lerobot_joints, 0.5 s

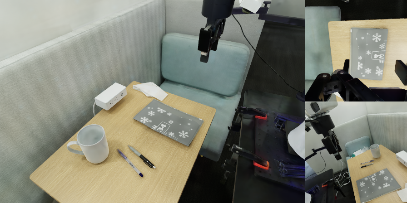R joints -4 -31 -2 -157 -5 127 5, 349 -50 343, -5 -4 -100, 16 99 -5, 75. Camera 308 478 604, 29 -68 -67, -92 -39 0
{"j1.pos": -4.4, "j2.pos": -31.0, "j3.pos": -2.3, "j4.pos": -157.0, "j5.pos": -5.0, "j6.pos": 126.9, "j7.pos": 4.6, "grip.pos": 86}

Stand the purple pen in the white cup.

{"j1.pos": -2.2, "j2.pos": -22.5, "j3.pos": 4.1, "j4.pos": -160.7, "j5.pos": -3.6, "j6.pos": 143.8, "j7.pos": 16.4, "grip.pos": 76}
